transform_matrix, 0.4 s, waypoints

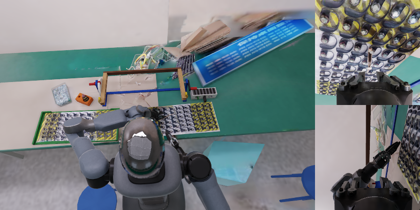R 252 -115 178, 88 47 -3, -3 0 -100, 43. L 435 -119 63, 28 -65 -71, 92 39 0, 27. Camera -116 -39 1245, 47 -3 -88, -6 -100 0
right matrix: 0.471 -0.034 0.881 0.252 -0.882 -0.002 0.471 -0.115 -0.014 -0.999 -0.031 0.178; gripper: 0.043
left matrix: -0.274 0.921 0.278 0.435 0.653 0.391 -0.649 -0.119 -0.706 0.004 -0.708 0.063; gripper: 0.027

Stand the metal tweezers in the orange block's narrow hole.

right matrix: 0.473 -0.036 0.881 0.253 -0.881 -0.003 0.473 -0.115 -0.014 -0.999 -0.033 0.178; gripper: 0.044
left matrix: -0.268 0.924 0.272 0.443 0.656 0.381 -0.651 -0.145 -0.706 0.004 -0.709 0.016
